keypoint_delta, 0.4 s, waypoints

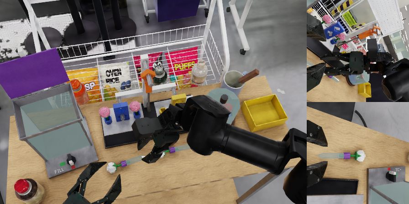R -36 951 329, -48 86 -16, -36 -3 93, 33. L -112 811 233, 49 31 81, 75 32 -58, 48. Camera 1088, 0 88 48, 100 0 0

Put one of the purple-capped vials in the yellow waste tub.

R465554495491494498496497490 L500500500503501497497498503
